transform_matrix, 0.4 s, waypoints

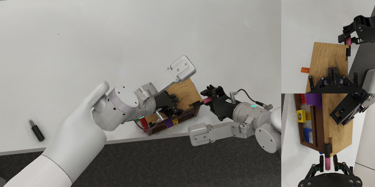R 559 -131 100, 61 37 -70, 67 23 71, 21. L 559 -37 122, 33 -57 -75, -88 -48 -2, 3. Camera 193 89 1060, 38 -5 -92, -12 -99 0
right matrix: -0.423 0.668 0.613 0.559 0.899 0.226 0.374 -0.131 0.111 0.709 -0.696 0.100; gripper: 0.021
left matrix: 0.356 -0.875 0.328 0.559 -0.666 -0.483 -0.568 -0.037 0.656 -0.016 -0.755 0.122; gripper: 0.003

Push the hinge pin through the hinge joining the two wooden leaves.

right matrix: -0.427 0.669 0.608 0.554 0.897 0.225 0.382 -0.135 0.118 0.708 -0.696 0.107; gripper: 0.022
left matrix: 0.364 -0.874 0.320 0.556 -0.663 -0.485 -0.570 -0.032 0.654 -0.005 -0.757 0.133
